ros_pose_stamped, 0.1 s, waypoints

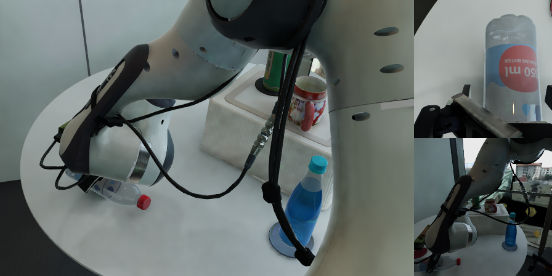R 559 337 36, 29 41 -87, 79 -61 -2, 88. Camera -123 217 702, 77 -14 -62, -12 -99 8
pose: {position: {x: 0.5595, y: 0.3373, z: 0.0365}, orientation: {x: -0.868, y: -0.424, z: -0.227, w: 0.123}}
gripper: {position: 0.0880}

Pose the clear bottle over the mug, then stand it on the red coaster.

pose: {position: {x: 0.5691, y: 0.3438, z: 0.0283}, orientation: {x: -0.868, y: -0.426, z: -0.228, w: 0.114}}
gripper: {position: 0.0875}
